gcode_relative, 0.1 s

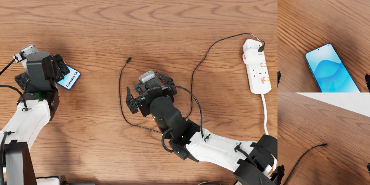R 323 11 134, 86 38 -35, 44 -89 14, 95. L 381 336 113, 68 38 -63, 52 -85 5, 94. Camera 23 25 889, 34 0 -94, 1 -100 0

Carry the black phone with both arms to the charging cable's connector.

T1 G91 G1 X2.3 Y9.5 Z-1.9 A-0.3 B0.5 C0.9 S95.0
T2 G91 G1 X3.5 Y1.0 Z-2.9 A-0.9 B1.2 C1.3 S94.4
